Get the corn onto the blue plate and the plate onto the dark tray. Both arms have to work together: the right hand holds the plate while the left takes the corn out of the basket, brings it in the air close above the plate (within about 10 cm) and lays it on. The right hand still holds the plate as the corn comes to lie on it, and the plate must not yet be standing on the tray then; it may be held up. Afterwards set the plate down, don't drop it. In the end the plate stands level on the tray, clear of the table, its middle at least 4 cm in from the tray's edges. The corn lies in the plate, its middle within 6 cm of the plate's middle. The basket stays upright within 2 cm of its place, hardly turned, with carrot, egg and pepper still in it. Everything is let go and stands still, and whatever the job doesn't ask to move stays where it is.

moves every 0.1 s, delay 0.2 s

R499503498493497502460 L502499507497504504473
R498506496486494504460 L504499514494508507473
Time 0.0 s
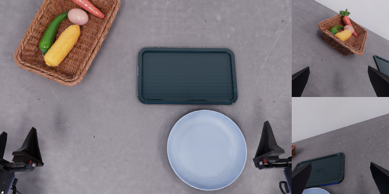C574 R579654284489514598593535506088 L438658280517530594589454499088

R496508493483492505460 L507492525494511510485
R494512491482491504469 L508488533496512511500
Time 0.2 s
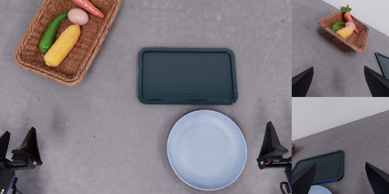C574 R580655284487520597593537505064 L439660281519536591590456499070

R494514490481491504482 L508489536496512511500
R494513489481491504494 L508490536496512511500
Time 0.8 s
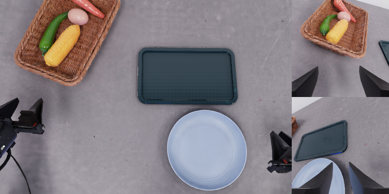C574 R578662278471551581588547502024 L443658299528554579595472485062

R495511490483491504500 L508502531491512511500
R495511490482491504500 L508502532491512511500
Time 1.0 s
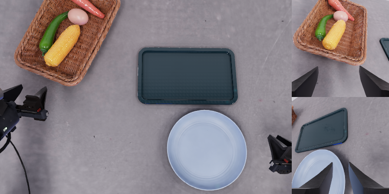C574 R577664276465560572586550500024 L445658306531560574595477479062

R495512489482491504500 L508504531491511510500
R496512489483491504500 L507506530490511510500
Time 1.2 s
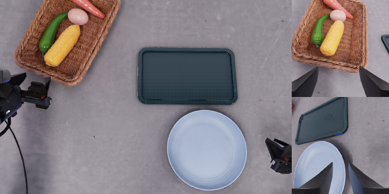C574 R576667274460567562585553498024 L446658312532566568595482473062

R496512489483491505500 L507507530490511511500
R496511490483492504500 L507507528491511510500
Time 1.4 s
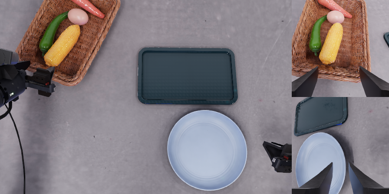C574 R575669272455573551583555496024 L448658318532571562593486467062

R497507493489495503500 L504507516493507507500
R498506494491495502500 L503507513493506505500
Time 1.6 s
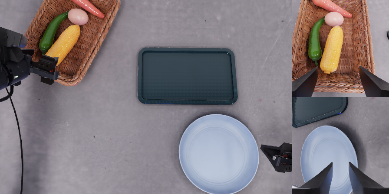C574 R575671270450576540582557494024 L449659325532576556592491461062

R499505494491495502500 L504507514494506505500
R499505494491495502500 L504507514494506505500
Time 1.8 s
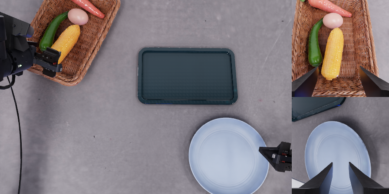C574 R574672269447578533581558492024 L450659328531580552590493458062

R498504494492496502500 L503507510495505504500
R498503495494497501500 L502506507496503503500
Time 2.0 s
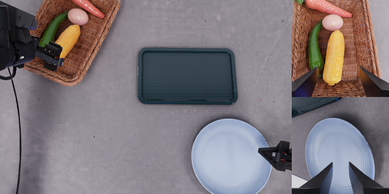C574 R574673268445579527581559491024 L450660331530582548589494454062

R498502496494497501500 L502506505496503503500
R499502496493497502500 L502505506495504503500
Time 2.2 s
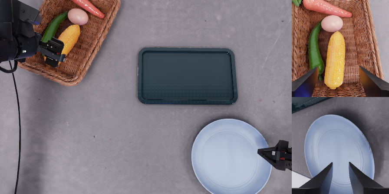C574 R574674267444580523580559490024 L451660333529584546588496452062

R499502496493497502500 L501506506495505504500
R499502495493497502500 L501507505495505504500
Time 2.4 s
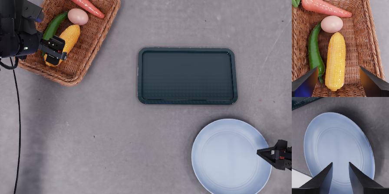C574 R574674267443580519580559489024 L451661334529585544587496451062

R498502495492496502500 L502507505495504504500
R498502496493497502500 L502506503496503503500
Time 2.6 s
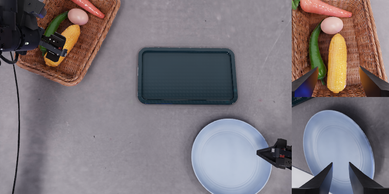C574 R574675266442580515580559488024 L451661336528587541585498448062

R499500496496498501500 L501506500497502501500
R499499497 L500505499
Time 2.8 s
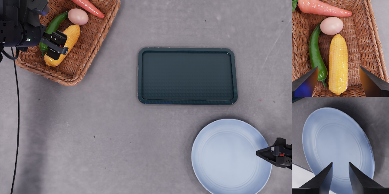C574 R574675266441580511579560487024 L451661337526588539584499446062

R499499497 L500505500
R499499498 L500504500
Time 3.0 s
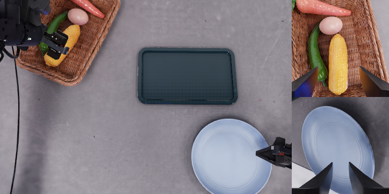C574 R574676266441580509579560486024 L451661337526589538584499445062

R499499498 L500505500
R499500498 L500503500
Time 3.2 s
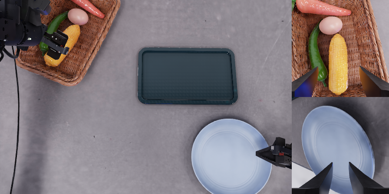C574 R574675266441580509579560486024 L451662337526589538584499445062

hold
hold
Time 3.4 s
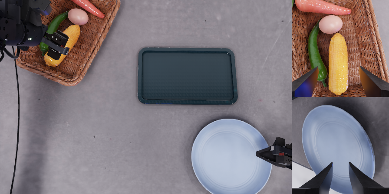C574 R574675266441580508579560486024 L451662337526589537584498445062

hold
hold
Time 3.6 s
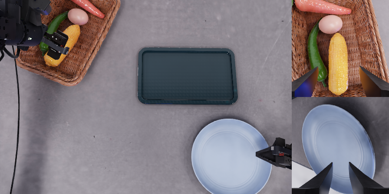C574 R574675265441580508579560486024 L451662337526589537584498445062

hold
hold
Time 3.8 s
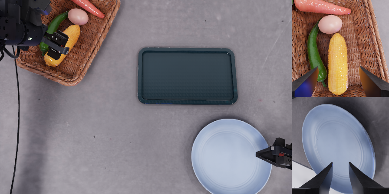C574 R574675265441580508579560486024 L451662337527589537584498445062

R511500497 L501508501
R522499493 L502516503
R531501490 L503524505
R533503489 L504526506
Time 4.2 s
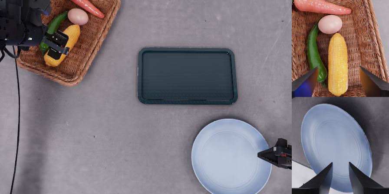C574 R576675265441580508579560486024 L451664337527589537584498445062

R516515492 L505525506
R499525496 L504525506
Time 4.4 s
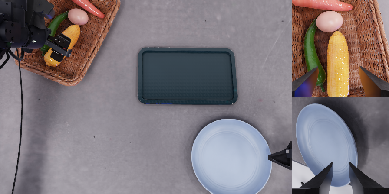C574 R583676263441580508579560485024 L452669338527589536583497445062

R491524500 L503521504
R490519504 L502517503
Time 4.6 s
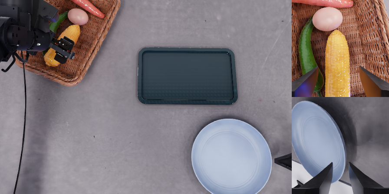C574 R585679261441580507579560486024 L452674339527589536583497445062

R492512505 L502510502
R494508504 L501508502
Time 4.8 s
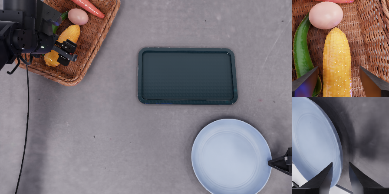C574 R583684261441580506579559487024 L453678339527589536583497445062

R496504503501502501475 L501504501500500500465
R497501502501502501475 L501503500500500500465
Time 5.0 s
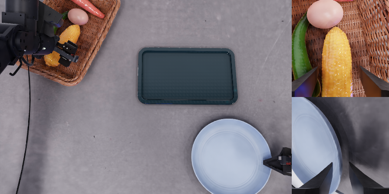C574 R582686261441581507580559487024 L453679339527589536583497445061

R498500501501501501489 L501501500500500500478
L501501500500500500483
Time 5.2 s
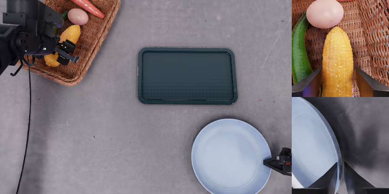C574 R581687262441581507580559487008 L453680339527589536583497445046

L501501500500500500484
L501501500500500500484
